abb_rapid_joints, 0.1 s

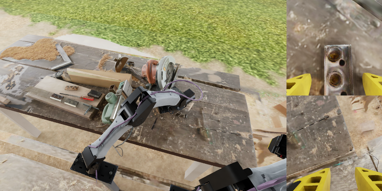R joints -56 77 84 -74 -18 -36, 203 -436 266, 47 -13 -87, -27 -96 -1, 29. L joints -39 142 112 -52 -34 -76, 445 -15 13, 44 36 -82, 63 -78 0, 62. Camera -107 -44 777, 60 19 -78, 30 -95 0
T_ROB_R: MoveAbsJ [-55.6,76.7,83.8,-74.2,-18.3,-35.8], vmax, fine, tool0;
T_ROB_R: g_MoveTo 29.2;
T_ROB_L: MoveAbsJ [-39.1,142.4,112.5,-52.3,-34.1,-75.7], vmax, fine, tool0;
T_ROB_L: g_MoveTo 61.6;

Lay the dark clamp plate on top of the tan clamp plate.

T_ROB_R: g_MoveTo 29.4;
T_ROB_L: g_MoveTo 56.7;
